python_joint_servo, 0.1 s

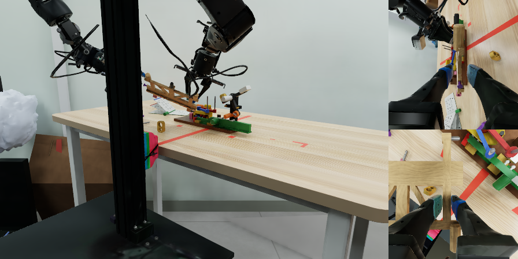R joints 39 16 -59 75 62 -10 -72, 274 15 104, -5 39 -92, 50 -79 -36, 12. L joints 0 -81 67 103 18 29 -27, 177 141 169, 49 -79 -37, -57 3 -82, 22. Camera -400 -547 230, 75 61 -25, 63 -77 0
right.servo_j([0.681, 0.286, -1.021, 1.309, 1.091, -0.178, -1.249])
right.gripper.move(0.012)
left.servo_j([-0.005, -1.418, 1.170, 1.793, 0.309, 0.505, -0.470])
left.gripper.move(0.022)

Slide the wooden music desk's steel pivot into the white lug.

right.gripper.move(0.000)
left.servo_j([-0.009, -1.394, 1.160, 1.792, 0.326, 0.483, -0.442])
left.gripper.move(0.021)
